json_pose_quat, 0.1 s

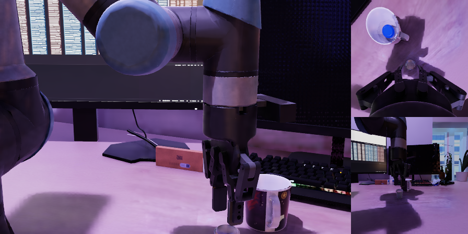R 245 -266 76, 0 0 -100, -67 -74 0, 42. Camera -312 -465 337, 87 44 -21, 45 -89 0
{"arm": {"position": [0.245, -0.266, 0.076], "rotation": [0.000, -0.932, 0.362, 0.000], "gripper": 0.042}}

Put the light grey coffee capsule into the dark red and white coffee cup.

{"arm": {"position": [0.245, -0.266, 0.071], "rotation": [-0.001, -0.932, 0.362, 0.000], "gripper": 0.054}}
